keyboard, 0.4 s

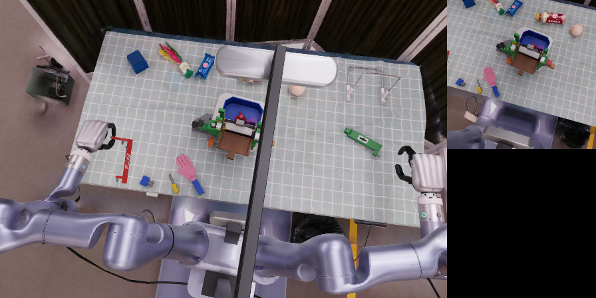R 526 905 234, -50 72 48, 3 -54 84, 30, tips -28 94 112, -47 118 137, -41 79 80, -55 82 68, -71 77 58. L -374 1013 341, 48 87 13, 13 -21 97, 7, tips 7 103 113, 29 107 143, 33 77 94, 46 80 80, 63 78 73. Camera 1177, 0 96 28, 100 0 0

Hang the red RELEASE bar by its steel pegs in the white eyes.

R> z6 L> d44 r22 s2 i2 e11 j3 x7
